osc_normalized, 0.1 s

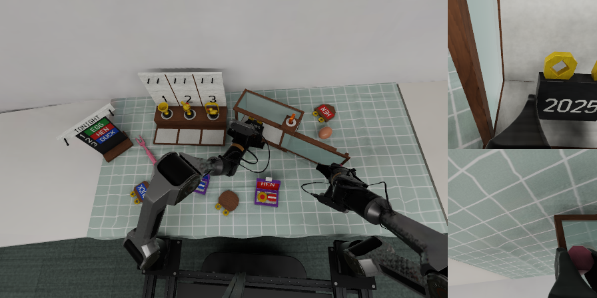R 245 -293 87, 50 -27 -82, 47 88 0, 20. L 439 -30 43, 83 -44 -35, -46 -89 4, 58. Camera 0 0 850, 39 10 -91, 2 -100 -9

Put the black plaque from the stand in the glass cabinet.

[0.000, 0.000, 0.000, 0.000, 0.000, 0.000, 1.00, 0.000, 0.000, -0.008, 0.000, 0.000, 0.000, 0.67]
